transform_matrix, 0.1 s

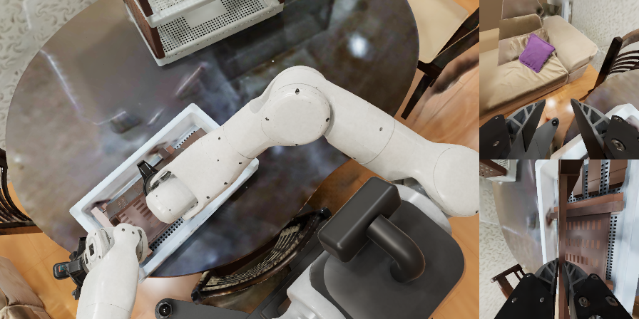R 474 138 176, 54 0 -84, -84 1 -54, 3. L 414 416 176, 30 55 -78, 88 -47 0, 43. Camera 72 218 1209, 27 -26 -93, -70 -72 0
right matrix: -0.012 -0.842 0.540 0.474 -1.000 0.011 -0.004 0.138 -0.002 -0.540 -0.842 0.176; gripper: 0.003
left matrix: 0.371 0.880 0.296 0.414 0.690 -0.474 0.547 0.416 0.622 0.001 -0.783 0.176; gripper: 0.043

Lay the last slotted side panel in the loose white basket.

right matrix: -0.004 -0.849 0.529 0.460 -1.000 0.013 0.014 0.136 -0.019 -0.529 -0.849 0.166; gripper: 0.000
left matrix: 0.370 0.881 0.294 0.413 0.691 -0.473 0.546 0.416 0.621 0.001 -0.784 0.176
